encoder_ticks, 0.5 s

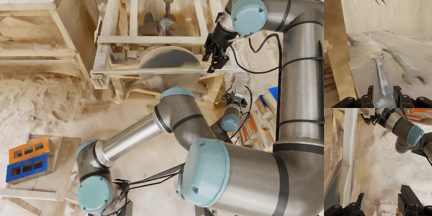R joints 76 -99 85 -72 -79 -114, 429 -169 401, -4 21 -98, -99 -17 1, 60. L joints 19 -30 85 -203 -48 -202, 556 -424 32, 83 -39 -39, -43 -90 -1, 37. Camera -106 14 937, 54 -1 -84, -1 -100 0
2909,927,3019,1232,1150,745,60,2260,1710,3010,-263,1497,-247,37

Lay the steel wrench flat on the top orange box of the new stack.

2909,927,3019,1232,1150,745,60,2261,1714,3009,-269,1496,-246,10
